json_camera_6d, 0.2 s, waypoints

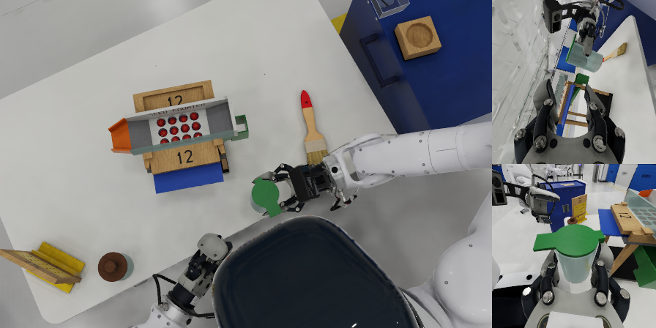R 33 71 1082, -95 32 4, -31 -93 19, 63. L -45 160 1037, 59 -80 13, 31 37 88, 49. Camera 1299, 0 -20 -98
{"right": {"position": [0.033, 0.071, 1.082], "rotation": [-0.098, -0.170, -0.981, -0.311, -0.931, 0.193], "gripper": 0.063}, "left": {"position": [-0.045, 0.160, 1.037], "rotation": [0.744, 0.478, -0.466, 0.308, 0.373, 0.875], "gripper": 0.049}}

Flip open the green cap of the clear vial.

{"right": {"position": [0.033, 0.071, 1.082], "rotation": [-0.098, -0.171, -0.980, -0.309, -0.931, 0.194], "gripper": 0.022}, "left": {"position": [-0.022, 0.146, 1.027], "rotation": [0.718, 0.599, -0.355, 0.191, 0.322, 0.927], "gripper": 0.050}}
